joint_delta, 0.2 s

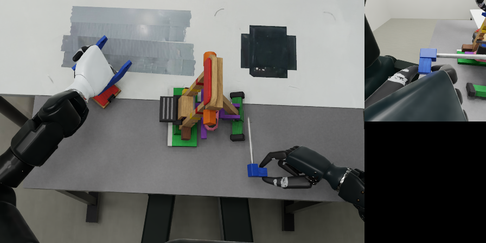R joints -15 -56 25 -26 14 9 28, 293 -148 124, -20 92 -34, 98 19 -6, 19, tips -12 75 196, -5 113 194, -15 81 136, -37 91 130, -58 103 126. L joints -44 46 -34 -6 73 -20 -42, 528 255 101, 29 17 -94, 73 -67 10, 39, tips 16 52 190, 26 143 188, 33 95 136, 54 101 128, 77 112 122. Camera 129 26 1140, 26 1 -96, 3 -100 0

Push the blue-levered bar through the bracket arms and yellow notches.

R297472787371572666277481 L384572365460400436552461i500500500
